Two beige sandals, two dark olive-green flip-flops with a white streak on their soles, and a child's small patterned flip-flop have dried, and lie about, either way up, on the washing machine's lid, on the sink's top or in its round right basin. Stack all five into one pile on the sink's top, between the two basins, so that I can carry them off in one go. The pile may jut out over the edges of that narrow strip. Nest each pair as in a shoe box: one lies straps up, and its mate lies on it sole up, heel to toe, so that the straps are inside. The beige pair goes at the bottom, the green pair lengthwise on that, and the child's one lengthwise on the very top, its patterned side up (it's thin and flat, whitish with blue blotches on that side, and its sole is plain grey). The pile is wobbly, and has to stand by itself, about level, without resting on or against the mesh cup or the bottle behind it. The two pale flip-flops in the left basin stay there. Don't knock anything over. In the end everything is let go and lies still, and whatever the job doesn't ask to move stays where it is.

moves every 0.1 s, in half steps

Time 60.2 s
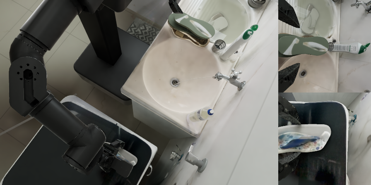C574 R479740238522597491451503413080e430624297 L569710415561572466451500413096e516666519

R513498494499502496516
R503498497499500498513
R497498497500500500506
hold
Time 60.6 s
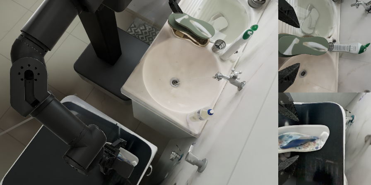C574 R480739238524597491451504413094e430625297 L569710415561572466451500413096e516666519

hold
hold
hold
R500500500489500483500
R500500500480500465500
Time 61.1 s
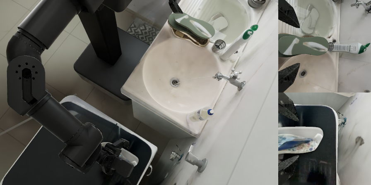C574 R485738236536592485451505413094e428622298 L569710415561572466451500413096e516666519

R463508509479502468500
R460512511481502469500
R469512512481502469500
R474512513481502467500
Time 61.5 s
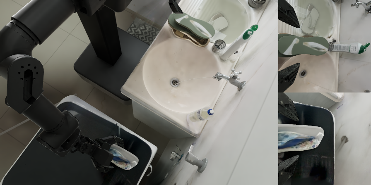C574 R482736236559574470451503413094e424617300 L569710415561572466451500413096e516666519

R480516513491502482500
R481520515
hold
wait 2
R496506498497500500500
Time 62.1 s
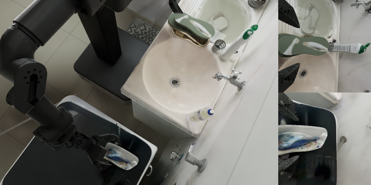C574 R480739237562571467451503413094e423620301 L569710415561572466451500413096e516666519

R493514501496498501500
R495518504
R500514503
R500506500500500500469
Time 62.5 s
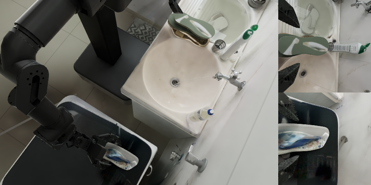C574 R480741237562571467452502412093e423622301 L569710415561572466451500413096e516666519

R500504500500500500469
R500502500500500500473
R500502500501500502485
R501504502501500502485
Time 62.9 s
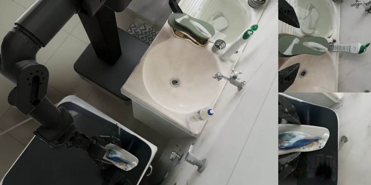C574 R479741237562571467452501412079e423622301 L569710415561572466451500413096e516667519

R501502502500500500485
hold
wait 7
R505480506 L515512490503500495500
R506458511498496501490 L531524481506500488500
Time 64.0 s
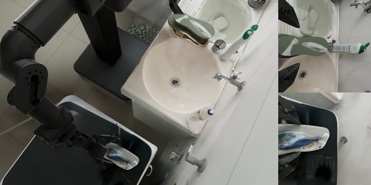C574 R480739239562571468452502412079e423620301 L571712414563570468451504413096e517669517

R531446545493476503490 L545542451511508478500
R556446576485460504490 L552556425516518472500
R573462598485454504490 L545554402516532472500
R573478603485452507490 L533550394518540475500
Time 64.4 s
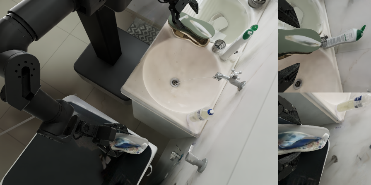C574 R492731255567571479480491402079e423611301 L580723400570562464440524424096e528679504

R577488605487450506490 L519540390520546477500
R577492605485448504490 L507534384519552479500
R578496604485450504490 L494522384519558485500
R579498605485450504490 L487516388518560488500
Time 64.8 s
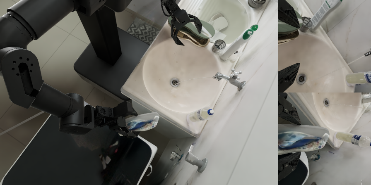C574 R506730277567574497519480404079e424610300 L578731377559561447419540457096e546683491

R584498607485448504490 L478504392512562490500e592486439
R586498608485448504490 L466500397511564494500e590474440
R588498609487450503490 L452492408509562498500
R589498611487450503490 L447484412506562501500
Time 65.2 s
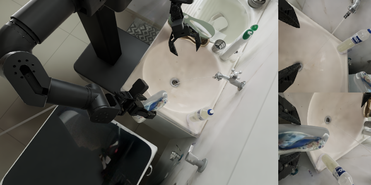C574 R521732299560579513555472421079e426617299 L567731357529565430409542502096e564677480

R589500611487448503490 L436474420498560504500
R590498612488448502490 L431470430495556507500
R584498602490454500490 L426470449492546509500
R578498591492460499490 L430468461487536513500
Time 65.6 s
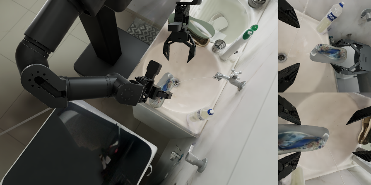C574 R536734320549583526580468449079e430633299 L550725343495562421413537534096e575670473

R557496565494472499490 L450482476492522512500
R538494544499484498490e519552511 L477496485497510505500
R519498518499492498490e506528508 L488498492e490510498
R508500509 L496500495e491510502
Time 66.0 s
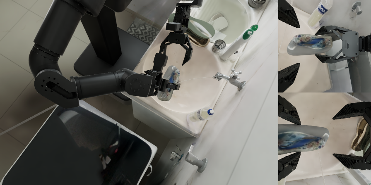C574 R543733327547583529585467459079e434643301 L545724341487559420415535540096e575670472

hold
hold
L503498497
hold
hold
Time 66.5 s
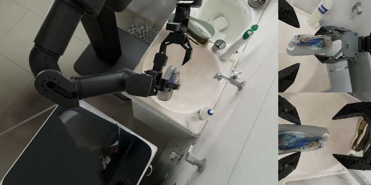C574 R543734327547584529585467459079e434643301 L545724341486559420415534540096e574670472

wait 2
L499510483503498500500
L498522468
L495528455503498500500
L497534454504496499500
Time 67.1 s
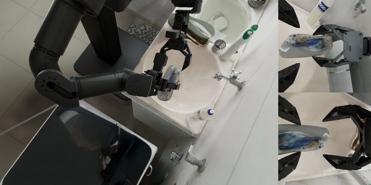C574 R543734327547584529585467459079e434643301 L545728335487560421414533539096e573673466

L493530459
L495528468
L498520478
L498512488
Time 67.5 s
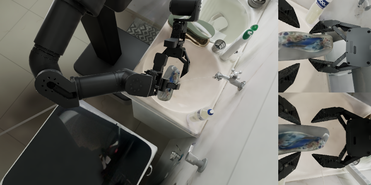C574 R543734327547584529585467459079e434643301 L544733328489561422414533538096e570675459

L499504496500500497469
L499502498502502499469
L497500500500502500474
L500498500499500498487
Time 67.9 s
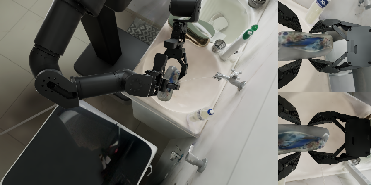C574 R543734327547584529585467459078e434643301 L544734328489562422414533539079e570675458

L499498498500500500487
L499498498500500500487
hold
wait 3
R498500501500500500517
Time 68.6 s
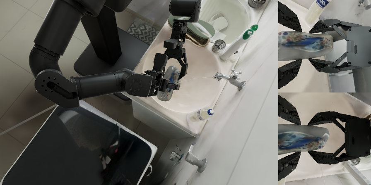C574 R543734327547584529585467459079e434643301 L544733328489562422414533539079e570675458

R498500501500500500517
R498500501500500500514
R498502501500500500508 L504502502
R497504497 L504502502
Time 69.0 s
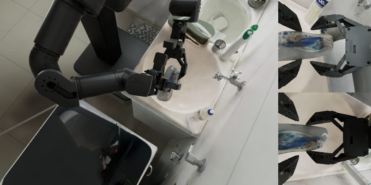C574 R543733328547583530585467459094e434643301 L543733327489562422414533539079e570675458

R499502496
R499502496
hold
R496494495
R492486493
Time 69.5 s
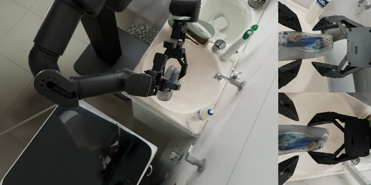C574 R542733327547584529585467459095e433641300 L544733328489562422414533539079e570675458

R482464487
R472446481
R463434473 L509494518497492503490
R458428470 L519490536494482505490
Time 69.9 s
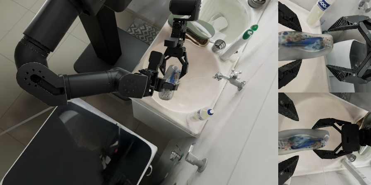C574 R536722324547583530585467458095e429627299 L546732330492560421412533534079e570676462

R443432451 L528482573495466509490
R429440434 L533476599497454515490
R432456431 L533474612498452517490
R441466439495502504500 L535474613498452517490
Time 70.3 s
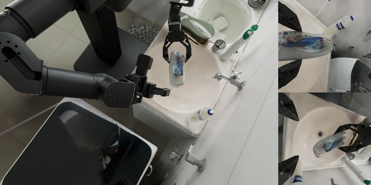C574 R524710314547583530585467459095e426604300 L554728349513559420403526503079e562678481

R463476463 L535474613498450517490e419510603
R479484473 L536478615501450517490e408506597
R492492491 L531482619501448520490
R498496494 L537482619501448517490
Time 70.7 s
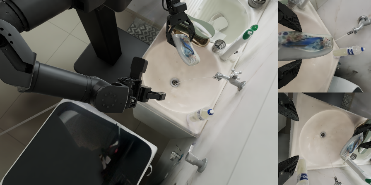C574 R520707310547584529585467459095e425597302 L563723373535561429407514466079e546678500

L535484621504450517490
L535484621504450517490
L538488621504448515490e414472559
L535496623507448515490e411472549
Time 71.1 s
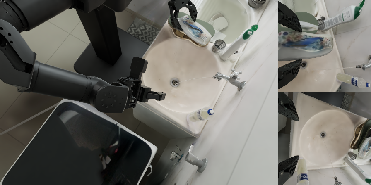C574 R520707310547584529585467459095e425597302 L571720397551568447425506435079e532672512

L525514608507454515490
L523528592506462511490
L508536555505478506490
L499538524505492503490
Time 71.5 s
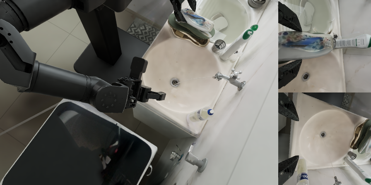C574 R520707310547584529585467459095e425597302 L576723412558572462441505420079e522669517

L494522505
L496508501
hold
hold
L497506500
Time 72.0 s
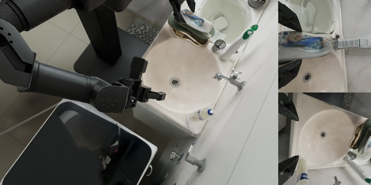C574 R520707310547584529585467459095e425597302 L575726412557573463441505419079e521669517

L497512500
L494516499
L494518499501498502490
L494518499
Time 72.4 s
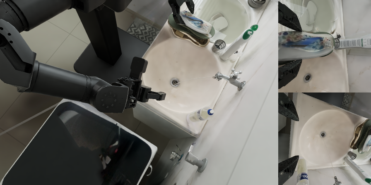C574 R520707310547584529585467459095e425597302 L575729412557573463442505419079e520669517

L497512500
L497508500
L498506501
L498504501501500502517
